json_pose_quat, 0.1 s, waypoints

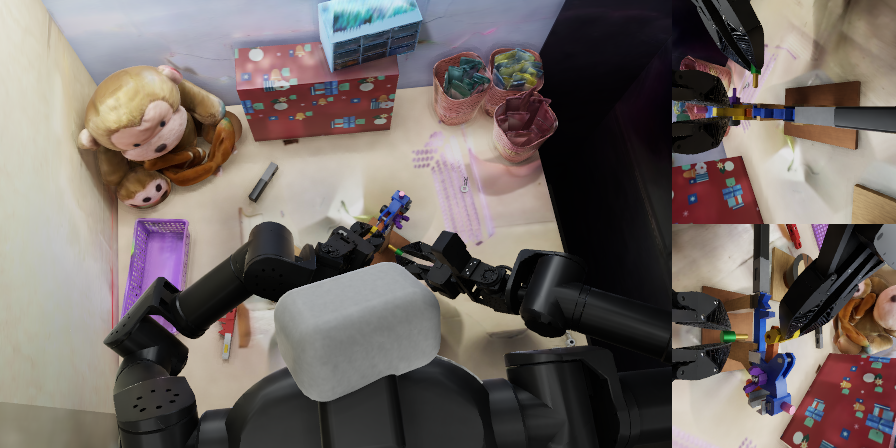R 347 -140 146, 54 53 -65, 73 -68 5, 13. L 388 -82 192, 50 -44 -75, 66 75 0, 10. Camera 6 15 1266, 35 -2 -93, -10 -99 -2
{"right": {"position": [0.347, -0.140, 0.146], "rotation": [0.147, -0.830, -0.370, -0.390], "gripper": 0.013}, "left": {"position": [0.388, -0.082, 0.192], "rotation": [0.334, 0.332, 0.873, -0.124], "gripper": 0.010}}

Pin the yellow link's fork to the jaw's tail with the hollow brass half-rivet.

{"right": {"position": [0.347, -0.141, 0.146], "rotation": [0.144, -0.830, -0.371, -0.392], "gripper": 0.000}, "left": {"position": [0.388, -0.080, 0.180], "rotation": [0.328, 0.333, 0.875, -0.122], "gripper": 0.000}}
